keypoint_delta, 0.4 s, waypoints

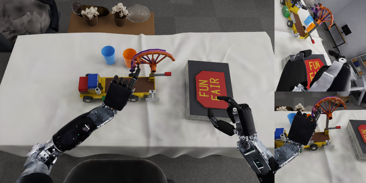R 256 569 213, -60 22 77, 38 -77 51, 43, tips 28 9 145, 17 73 142, 2 26 75, -14 30 76, -32 34 79. L -9 566 317, 48 9 87, 24 -97 -4, 77, tips -16 -1 142, -7 97 137, 6 33 70, 22 35 69, 39 39 69. Camera 772, 0 91 42, 100 0 0

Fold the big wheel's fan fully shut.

R500502500496505495502495503t500500500i500499500m500500500 L501500508504496498491506502t500501500i500499500
